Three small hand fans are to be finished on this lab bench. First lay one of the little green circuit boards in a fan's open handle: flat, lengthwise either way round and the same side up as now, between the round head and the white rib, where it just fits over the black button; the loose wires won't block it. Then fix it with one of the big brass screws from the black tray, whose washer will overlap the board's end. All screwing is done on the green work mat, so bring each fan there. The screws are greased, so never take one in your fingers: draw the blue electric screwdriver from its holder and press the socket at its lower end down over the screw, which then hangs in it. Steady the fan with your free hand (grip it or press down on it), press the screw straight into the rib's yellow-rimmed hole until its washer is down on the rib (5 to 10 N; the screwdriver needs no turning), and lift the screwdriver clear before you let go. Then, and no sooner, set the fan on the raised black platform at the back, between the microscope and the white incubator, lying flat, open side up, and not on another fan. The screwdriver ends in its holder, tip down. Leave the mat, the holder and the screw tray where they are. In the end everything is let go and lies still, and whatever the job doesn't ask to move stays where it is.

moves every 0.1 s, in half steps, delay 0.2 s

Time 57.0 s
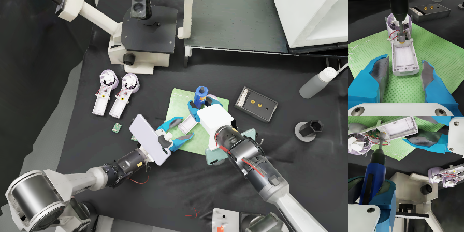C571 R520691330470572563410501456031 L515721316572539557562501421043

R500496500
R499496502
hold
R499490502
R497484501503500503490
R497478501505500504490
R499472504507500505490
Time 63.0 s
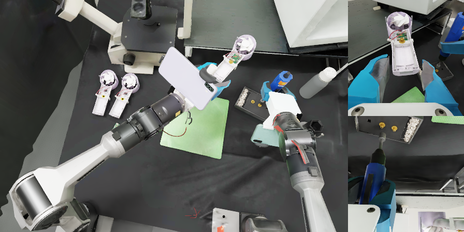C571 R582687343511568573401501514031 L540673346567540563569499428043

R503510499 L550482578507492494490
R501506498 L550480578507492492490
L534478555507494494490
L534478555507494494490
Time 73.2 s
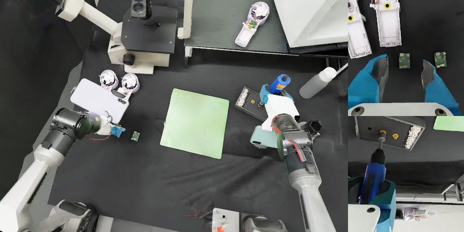C571 R583692342511569572401501514031 L451717315512595530590502457046

L494510493
L496508494
L499506497
L499504497
hold
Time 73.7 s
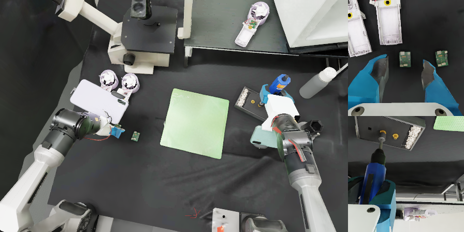C571 R583692342511569572401501514031 L450718314512595529590502457046

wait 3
R499506502 L500512496
R499512502497500501490 L499520493497500501500
R499514502 L497522490
R499510502 L499520497
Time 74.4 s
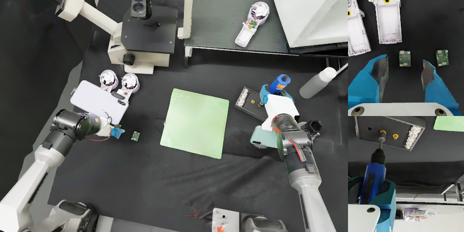C571 R583692342511569571401501514031 L450720313512595529590502457046

R500508500 L500518504
R500504500 L503518508501500498500
R500506500 L503516508
R500500500 L502510505
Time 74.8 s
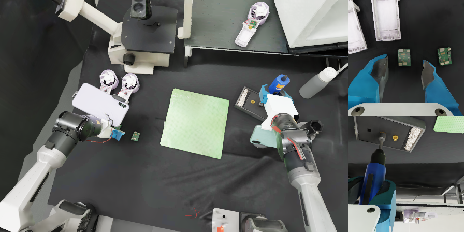C571 R583693343511570571401501514031 L450723313512595528590502457046

R498496499 L501506503
R499496497
R501496498
hold
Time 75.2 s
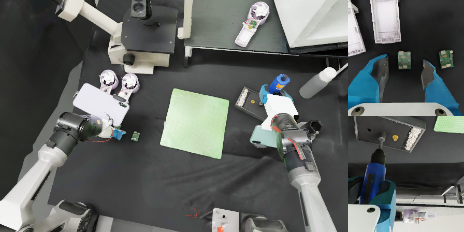C571 R583693343511570571401501514031 L450724314512595529590501457046

hold
hold
hold
hold
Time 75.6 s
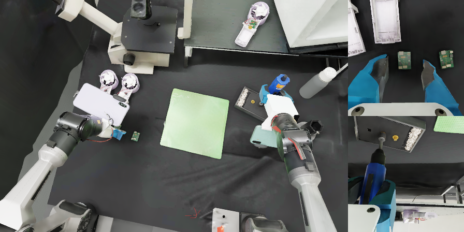C571 R583693343511570571401501514031 L450724314512595529590501457046

hold
hold
hold
hold
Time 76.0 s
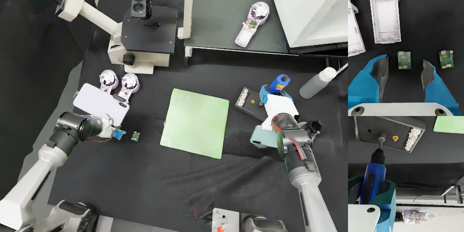C571 R583693342511570570401501514031 L450724314512595529590501457046

L500500500500500500460
L500500500500500500460
L499500497500500500470
L499500497500500500482
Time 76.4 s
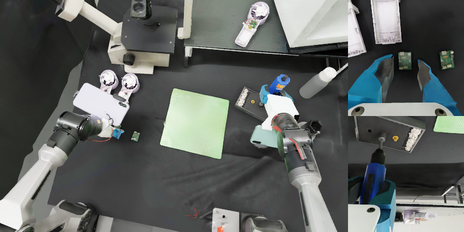C571 R583693342511570570401501514031 L450724314512595529590501457018

L501498498502500501482
L501498498502500501482
R499492502503500499490 L501474509505498498490
R499486502504500500490 L503448519508500497490
R498482499506500500490 L507426526510500497490
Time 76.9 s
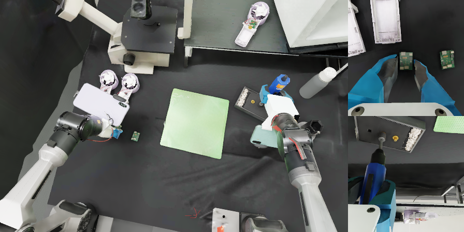C571 R583693342511570570401501514031 L450724314512595529590501457018

R498478499507500499490 L511412532512500496490
R499474497507500499490 L505422545505498498490
R498474495509500499490 L498436558497496501490
R485456500507496499490 L499464562492496503490
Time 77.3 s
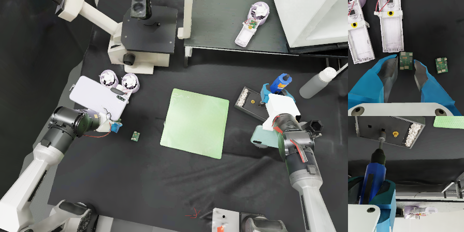C571 R583689342511568573401500515031 L451713320514593534590502457018

R474440505505494498490 L499490560492498503490
R468426511505490498490 L503504557492500503490
R470438510505492498490 L502504542495500502490
R461474489498488499490 L507506542
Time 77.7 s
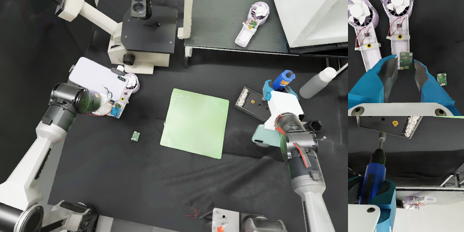C571 R581680343510565575401501513031 L452710330512594531591502459018

R453506468492486499490 L513510544
R444524456487484499490 L518514552
R440530450486482498490 L520516558
R431528451489478500490 L514508545
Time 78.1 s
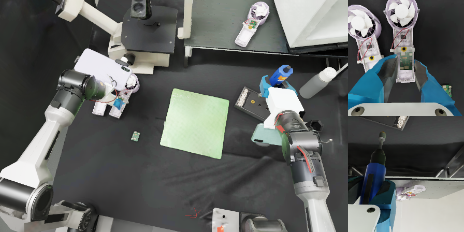C571 R575676340506565576400501506031 L453713337511595528591502459018

R422522452492476499490 L508498529
R419514454496474500490 L504490517
R417512456496474500490 L504488512
R417512456496474500490 L504488512
